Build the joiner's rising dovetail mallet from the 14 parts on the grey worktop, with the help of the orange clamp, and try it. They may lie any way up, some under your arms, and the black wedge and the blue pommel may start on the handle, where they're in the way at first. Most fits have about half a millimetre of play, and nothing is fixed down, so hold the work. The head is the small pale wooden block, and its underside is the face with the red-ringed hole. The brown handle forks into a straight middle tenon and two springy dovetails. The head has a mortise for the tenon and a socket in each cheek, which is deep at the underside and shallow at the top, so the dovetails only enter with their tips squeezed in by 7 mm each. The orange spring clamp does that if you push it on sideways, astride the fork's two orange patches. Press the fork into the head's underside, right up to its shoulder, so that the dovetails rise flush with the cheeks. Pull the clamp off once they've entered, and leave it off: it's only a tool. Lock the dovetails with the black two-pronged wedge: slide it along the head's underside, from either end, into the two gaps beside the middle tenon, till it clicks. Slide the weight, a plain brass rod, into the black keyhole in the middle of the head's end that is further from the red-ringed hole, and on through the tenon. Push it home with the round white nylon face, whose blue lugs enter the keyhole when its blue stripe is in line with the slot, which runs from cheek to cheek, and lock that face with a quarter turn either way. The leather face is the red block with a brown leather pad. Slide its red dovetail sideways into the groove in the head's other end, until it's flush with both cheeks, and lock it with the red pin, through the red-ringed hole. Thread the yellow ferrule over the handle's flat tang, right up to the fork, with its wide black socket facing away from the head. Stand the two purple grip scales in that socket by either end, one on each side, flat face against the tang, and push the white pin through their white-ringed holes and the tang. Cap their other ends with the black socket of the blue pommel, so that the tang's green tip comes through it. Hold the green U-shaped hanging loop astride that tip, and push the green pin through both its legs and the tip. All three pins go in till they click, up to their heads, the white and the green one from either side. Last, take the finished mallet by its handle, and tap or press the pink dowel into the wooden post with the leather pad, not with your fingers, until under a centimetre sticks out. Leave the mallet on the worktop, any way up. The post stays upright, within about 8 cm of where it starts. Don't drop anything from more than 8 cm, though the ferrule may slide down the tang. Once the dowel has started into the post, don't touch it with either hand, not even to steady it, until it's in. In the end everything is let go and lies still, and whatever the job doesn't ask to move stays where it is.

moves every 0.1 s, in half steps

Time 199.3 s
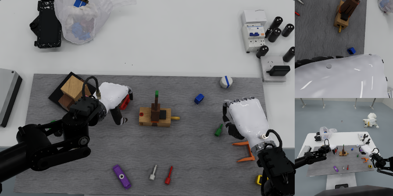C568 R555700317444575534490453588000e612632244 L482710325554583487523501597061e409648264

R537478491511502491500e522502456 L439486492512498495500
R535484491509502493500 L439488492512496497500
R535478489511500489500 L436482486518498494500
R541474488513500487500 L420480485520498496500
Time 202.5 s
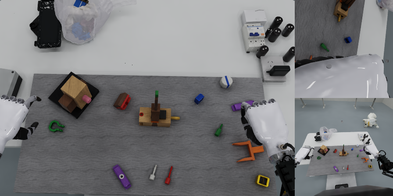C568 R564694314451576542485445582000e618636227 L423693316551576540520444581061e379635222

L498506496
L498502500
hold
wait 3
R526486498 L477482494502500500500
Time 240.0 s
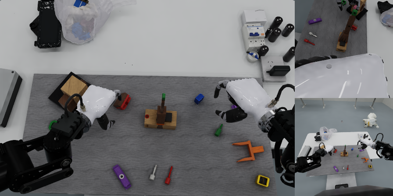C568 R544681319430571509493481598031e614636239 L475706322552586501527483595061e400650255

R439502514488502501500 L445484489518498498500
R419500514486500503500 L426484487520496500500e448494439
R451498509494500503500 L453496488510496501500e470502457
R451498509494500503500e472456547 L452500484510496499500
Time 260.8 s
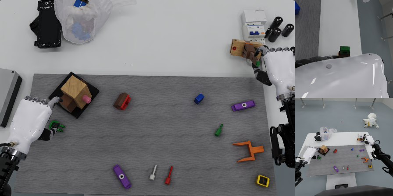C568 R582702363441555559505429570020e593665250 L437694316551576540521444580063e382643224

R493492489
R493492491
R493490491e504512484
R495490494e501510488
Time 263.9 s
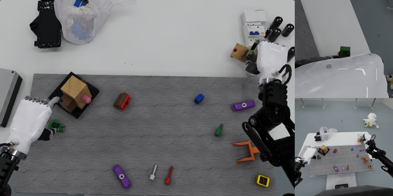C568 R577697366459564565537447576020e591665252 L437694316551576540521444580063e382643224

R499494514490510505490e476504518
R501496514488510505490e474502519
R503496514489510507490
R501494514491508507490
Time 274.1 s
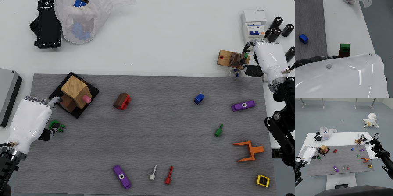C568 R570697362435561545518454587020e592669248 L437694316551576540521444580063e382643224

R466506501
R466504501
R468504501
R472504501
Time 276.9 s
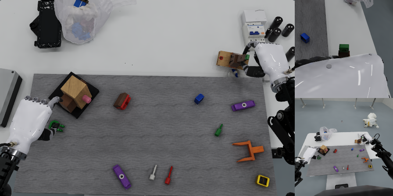C568 R573698361433560543516456588020e593668248 L437694316551576540521444580063e382643224

R555494487
R553496487
R521496488
R495498490
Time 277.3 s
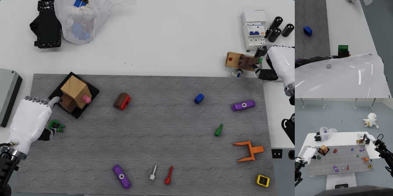C568 R579698359433560543517455588020e596667245 L437694316551576540521444580063e382643224

R470498497
R458498502
R448498505
R448498505
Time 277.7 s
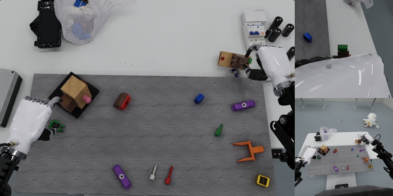C568 R572698359433560544517455588020e593669245 L437694316551576540521444580063e382643224

R448498505
R448498505
R448498505
R450496507
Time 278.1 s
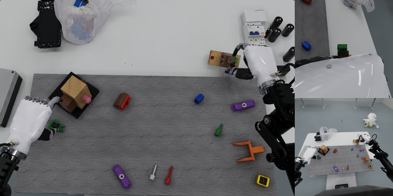C568 R562698360433560544517455588020e590671247 L437694316551576540521444580063e382643224

R446496507
R448496507
R448496505
R450494507
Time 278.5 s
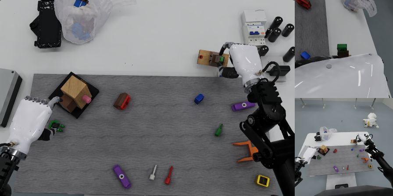C568 R552698361433560543517456588020e585672249 L437694316551576540521444580063e382643224

R468494505
R472492505
R475490508
R469488509
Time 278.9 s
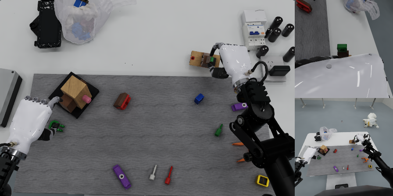C568 R547699361433561542516457589020e582673250 L437694316551576540521444580063e382643224

R483486508
R489486507
R487486507
R483486508
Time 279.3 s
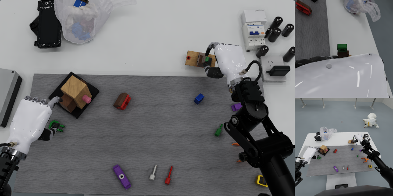C568 R543699361433561542516457589020e580673251 L437694316551576540521444580063e382643224

R485486507
R487488507
R487488507
R491486507
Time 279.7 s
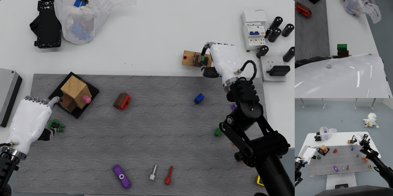C568 R540699361433561542516457589020e579673252 L437694316551576540521444580063e382643224

R497486506e505492508
R501486506e507492505
R505486508
R505486508
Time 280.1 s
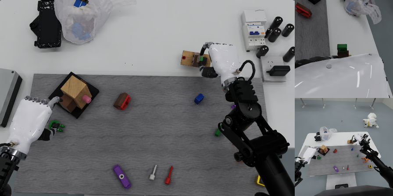C568 R539700361432561542516457589020e579673252 L437694316551576540521444580063e382643224

R503486508
R502490504
R502494502
hold
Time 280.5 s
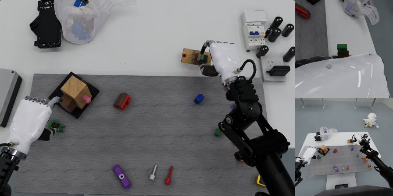C568 R540698362432560543516455588020e580672253 L437694316551576540521444580063e382643224

hold
hold
R528486501500496498490
R554472501499496494490
R572470497501498492490
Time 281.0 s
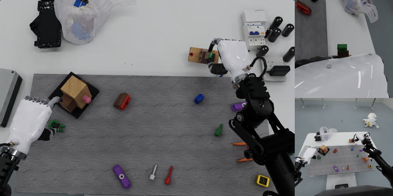C568 R547695362433562542513455588020e584670252 L437694316551576540521444580063e382643224

R566476492501496494490
R569492486501496494490
R573498481501496492490
R572500479499496492490
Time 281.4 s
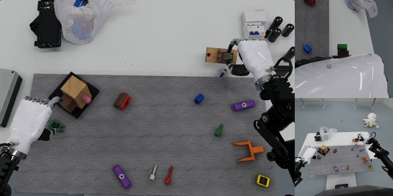C568 R560692359435564540508453588020e593667248 L437694316551576540521444580063e382643224

R572500479499496494490
R572500477499496494490
R574500479499496492490
R560510478499496494490
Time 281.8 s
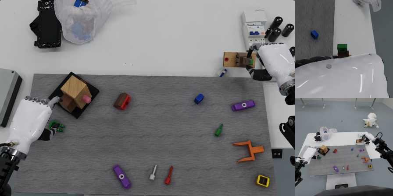C568 R574692355436567538502453588020e600664243 L437694316551576540521444580063e382643224

R546522476500498496490
R528532477
R520532482
R503526490
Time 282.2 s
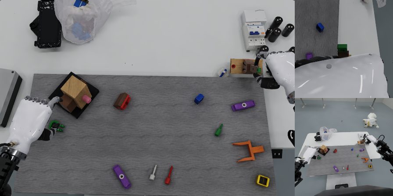C568 R579697351437568537501453588020e602664239 L437694316551576540521444580063e382643224

R494520497
R480512502
R472508503
R466502503496500500490
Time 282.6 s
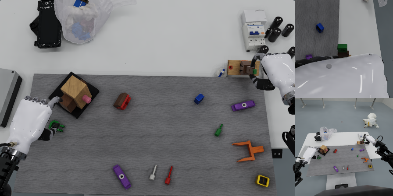C568 R577698351437568538502453588020e601665239 L437694316551576540521444580064e382643224

R466500503
R466500505
R466502505496498500490
R464502505
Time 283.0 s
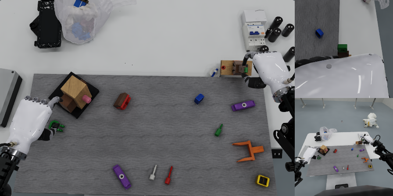C568 R570698352437569536502455589020e599666242 L437694316551576540521444580064e382643224

R464498505496500500490
R460500506496500502490
R457500510494500505490
R472500507
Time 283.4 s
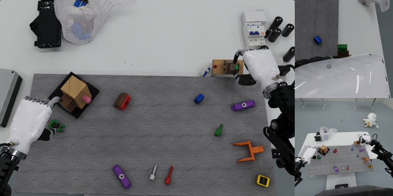C568 R563698354436569534503457590020e596667245 L437694316551576540521444580064e382643224

R476500504
R476502504496500502490
R470502505
R482500504
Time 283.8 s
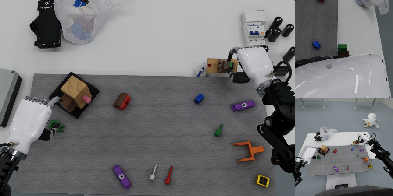C568 R560697355436569534503458591020e594667246 L437694316551576540521444580064e382643224

R486504501496500500490
R486504503
R480502504496500502490
R482502504
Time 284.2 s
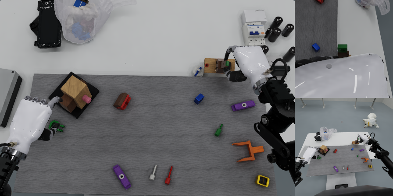C568 R557697356435569533504460592020e593668248 L437694316551576540521444580064e382643224

R482502502496500502490
R486504501
R492504501
R496504500
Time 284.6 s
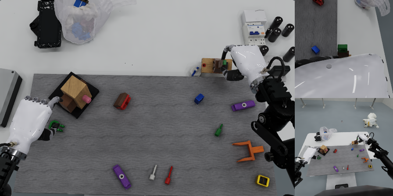C568 R555697356435569532504461592020e591668249 L437694316551576540521444580064e382643224

R496502498
R496502498
R496504498
R498502498
hold
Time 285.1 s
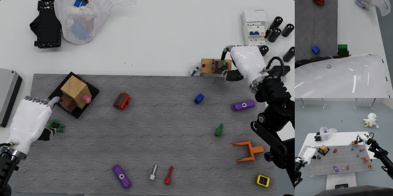C568 R555698356435569532504462592020e591668249 L437694316551576540521444580064e382643224

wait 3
R484500505498496502490
R471500509496492502490
R461498512494490505490
R463498513494492505490
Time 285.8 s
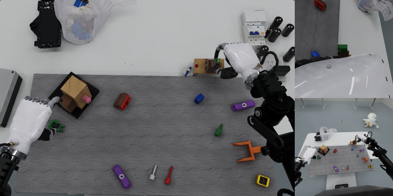C568 R550698358432568526500465593020e589667252 L437694316551576540521444580064e382643224

R457498510496494504490
R448500505
R442502501500498504490
R442502499501500506490
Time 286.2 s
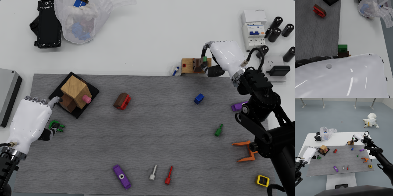C568 R539698359429567524500466594020e583667255 L437694316551576540521444580064e382643224

R442500501501500506490
R440500502501500506490
R442500501
R442502499
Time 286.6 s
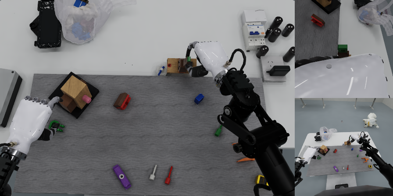C568 R528698359427564524501466594020e577669257 L437694316551576540521444580064e382643224

R442500499
R442500499502498500490
R442498499
R442500499504500500490
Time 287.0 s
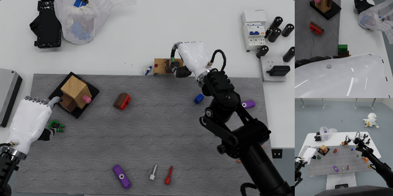C568 R516698359428564525501465594020e571670259 L437694316551576540521444580064e382643224

R443500497
R447502493504500502490e483494510
R451502493506500501490e489492509
R455504492508498497490
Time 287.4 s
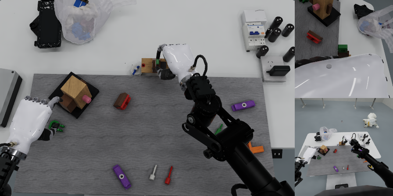C568 R506699357427563527501461592020e566669260 L437694316551576540521444580064e382643224

R459504494506500499490
R461502494506500499490
R469502495
R482502496
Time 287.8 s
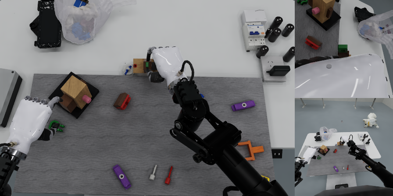C568 R499699356427562529501459591020e562670260 L437694316551576540521444580064e382643224

R488500497e503490508
R488500499504500500490e503488510
R488498501
R490500499
